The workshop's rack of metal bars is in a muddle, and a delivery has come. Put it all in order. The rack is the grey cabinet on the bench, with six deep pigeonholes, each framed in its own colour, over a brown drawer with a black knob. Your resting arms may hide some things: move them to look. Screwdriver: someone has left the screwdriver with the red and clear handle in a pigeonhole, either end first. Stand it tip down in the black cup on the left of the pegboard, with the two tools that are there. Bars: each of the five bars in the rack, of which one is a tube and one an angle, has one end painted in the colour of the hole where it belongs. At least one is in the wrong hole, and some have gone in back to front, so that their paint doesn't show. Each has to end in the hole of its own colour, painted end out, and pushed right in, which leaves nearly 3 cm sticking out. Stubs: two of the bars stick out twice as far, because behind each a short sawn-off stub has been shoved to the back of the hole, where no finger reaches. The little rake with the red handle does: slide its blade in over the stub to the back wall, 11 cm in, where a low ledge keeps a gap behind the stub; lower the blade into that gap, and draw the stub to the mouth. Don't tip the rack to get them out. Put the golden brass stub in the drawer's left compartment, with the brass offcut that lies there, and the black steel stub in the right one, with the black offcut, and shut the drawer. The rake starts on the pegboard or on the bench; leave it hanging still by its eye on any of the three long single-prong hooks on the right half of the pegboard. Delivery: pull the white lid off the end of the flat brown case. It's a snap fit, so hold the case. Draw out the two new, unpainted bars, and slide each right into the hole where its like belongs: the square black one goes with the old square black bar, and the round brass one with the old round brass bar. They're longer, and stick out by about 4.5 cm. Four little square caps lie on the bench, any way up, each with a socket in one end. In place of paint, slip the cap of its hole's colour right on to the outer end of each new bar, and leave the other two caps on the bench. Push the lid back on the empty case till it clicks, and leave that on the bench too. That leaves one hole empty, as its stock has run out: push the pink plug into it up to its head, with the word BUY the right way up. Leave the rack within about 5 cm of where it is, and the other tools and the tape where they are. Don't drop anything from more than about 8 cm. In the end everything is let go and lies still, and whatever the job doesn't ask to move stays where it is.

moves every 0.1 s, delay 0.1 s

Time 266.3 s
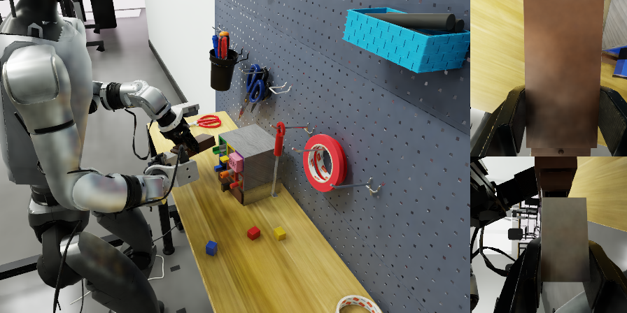C533 R454627441497520598517597481027e436593366 L473629453547587515566477428051e408592460

R489497490
R488498490
R489497491
R491497494
R492497495
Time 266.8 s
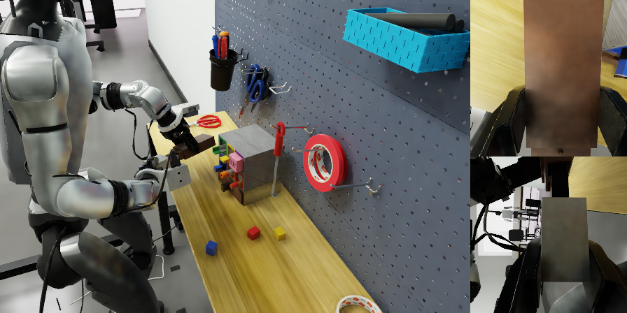C533 R450627437498519598518597482027e432593363 L473629453546588515566478428051e408592460

R493499495
R492499494
R492499494
R491499494
R493499496
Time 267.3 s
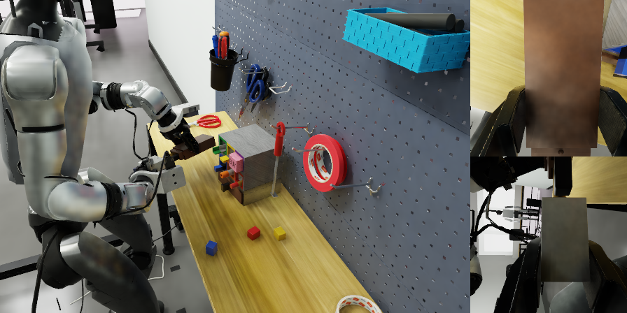C533 R448627435498519598518597482027e429593361 L473629453546588515566478428051e408592460

R495499498
R497499499
R497499499
R497499499
R497499499
R497500499
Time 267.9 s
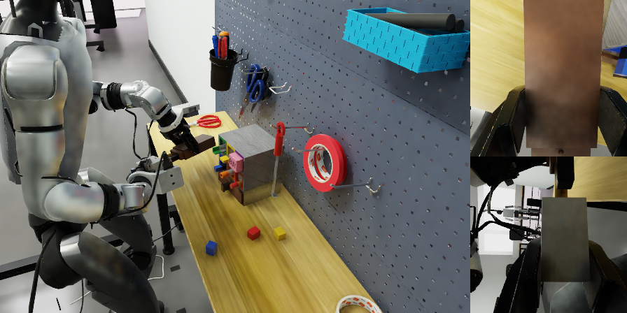C533 R447626435498518598518597482027e429592360 L473629453546588515566478428051e408592460

R497500499
R497500499
R497500499
R497500499
R497500499
R497500499
R498499499
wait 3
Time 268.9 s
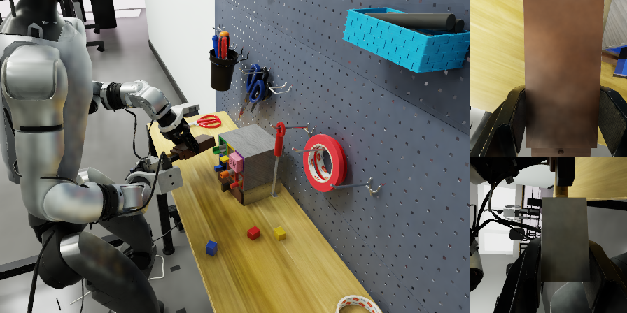C533 R447626434498518598518597483027e429592359 L473629453546588515566478428051e408592460

hold
R507500491494499495490
R515501483489498489490
R523501477486498486490
R526500477486498485490
R529502475486498484490
R530504474486498483490
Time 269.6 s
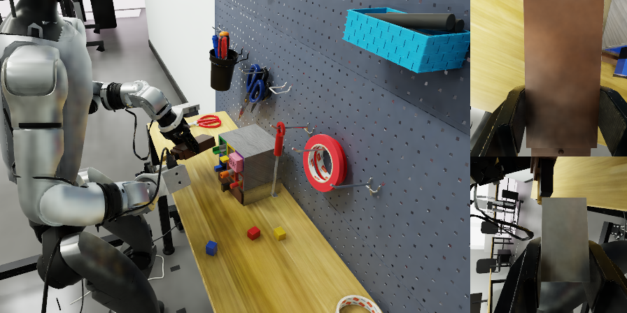C533 R454628425498537593536587466027e432589353 L473629453546588515566478428051e408592460

R533506473486498483490
R534507472486498483490
R525505481490499489490
R526504480491500489490
R531504477489500486490
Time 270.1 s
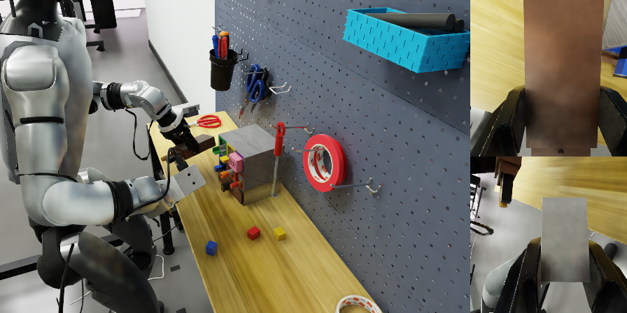C533 R464631415503552585553572454027e437585348 L473629453546588515566478428051e408592460

R528504479491500488490
R530503479491500487490
R534503475490500486490
R531502477491500487490
R532501476491500487490
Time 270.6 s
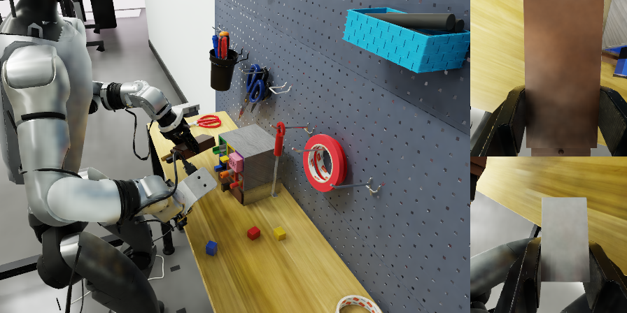C533 R474634405511564576565553446027e441582346 L473629453546588515566478428051e408592460

R535500474490500486490
R532499476491500487490
R532500476491500487490
R536500473489499486490
R534500475490499487490
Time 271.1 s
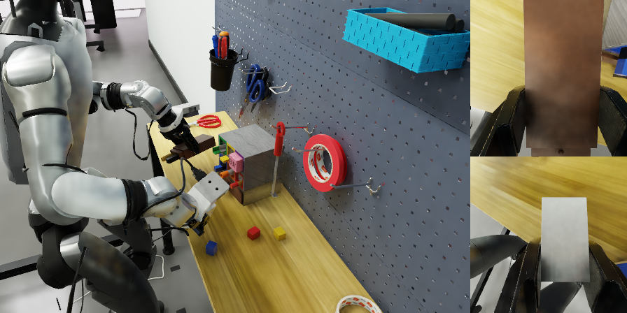C533 R484635396519571568574535442027e444579345 L473629453546588515566478428051e408592460

R533501473490500487490
R535503471490500486490
R534501473490500486490
R533501474490500487490
R530501475491500488490
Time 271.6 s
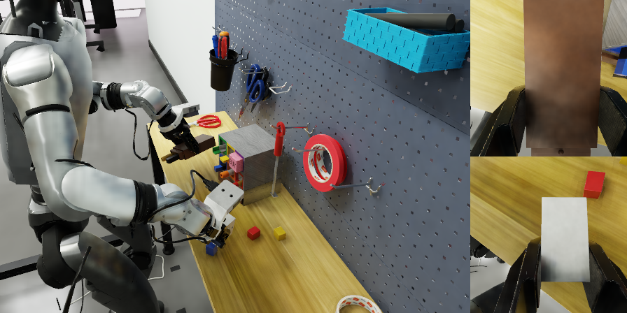C533 R495638386529576559580515441027e448578345 L473629453546588515566478428051e408592460

R530501476492500488490
R526501480493500490490
R519503487496500493490
R513506492498501495490
R510506495499501497490
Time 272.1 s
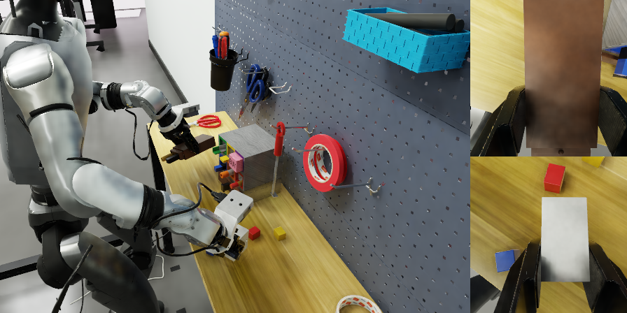C533 R501642380535577553581503442027e450578348 L473629453546588515566478428051e408592460

R510504495499501497490
R510503495499501497490
R509503495499501497490
R509502495499501497490
R509502495499501497490
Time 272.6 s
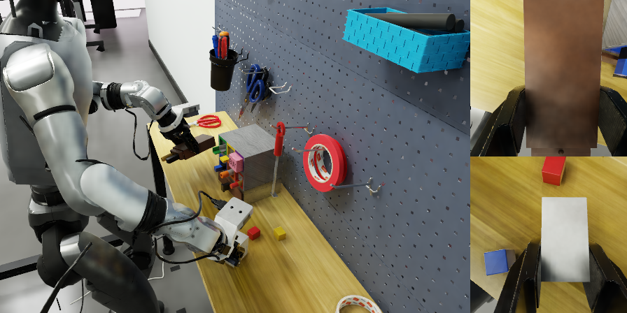C533 R501645380535577553582503442027e451580350 L473629453546588515566478428051e408592460

R509500496499502497490
R507499495498502498490
R505499494
R505499495
R505499494
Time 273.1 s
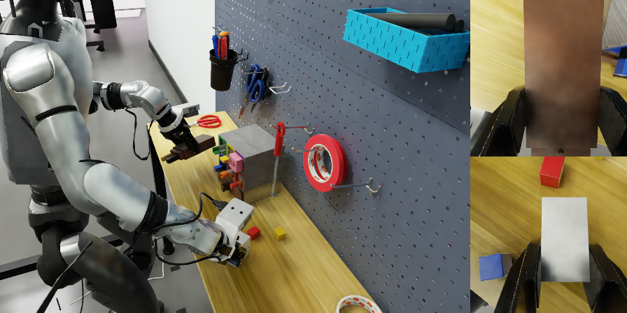C533 R502645381537576554582502442027e451581352 L473629453546588515566478428051e408592460

R505499494
R505499494
R505499494
R505499494
R504499495
R504499496
R503499497
R503499497
R502499497
R502499497
R502499498
R502499498
R502499497
R502499497
R502499498
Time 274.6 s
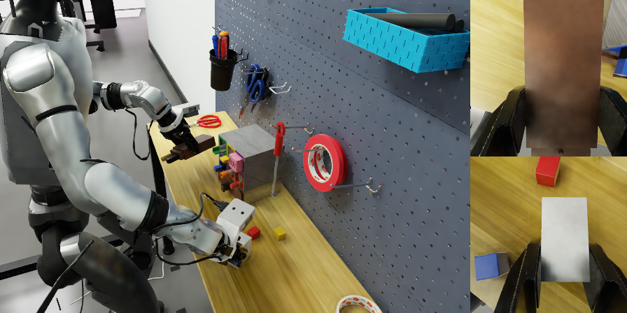C533 R503645380537576553581501442027e451580352 L473629453546588515566478428051e408592460

R502499497
R502499497500501500518
R502499497500501500518
R503498498500501499513
R503497500
R503497501
